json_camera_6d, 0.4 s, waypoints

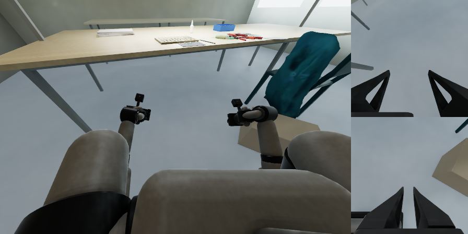R 332 25 630, 2 16 99, 100 -4 -1, 22. L -225 -28 669, -13 -8 99, 97 18 14, 89. Base. Camera 175, 1 -70 -72
{"right": {"position": [0.332, 0.025, 0.630], "rotation": [-0.039, -0.987, 0.156, 0.999, -0.042, -0.012], "gripper": 0.022}, "left": {"position": [-0.225, -0.028, 0.669], "rotation": [0.188, -0.980, -0.058, 0.974, 0.179, 0.139], "gripper": 0.089}, "base": [0.000, 0.000, 0.000]}

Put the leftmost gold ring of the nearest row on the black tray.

{"right": {"position": [0.331, -0.007, 0.564], "rotation": [-0.013, -0.977, 0.213, 1.000, -0.014, -0.003], "gripper": 0.023}, "left": {"position": [-0.226, -0.073, 0.610], "rotation": [0.187, -0.981, -0.060, 0.975, 0.178, 0.134], "gripper": 0.089}, "base": [0.000, 0.000, 0.000]}
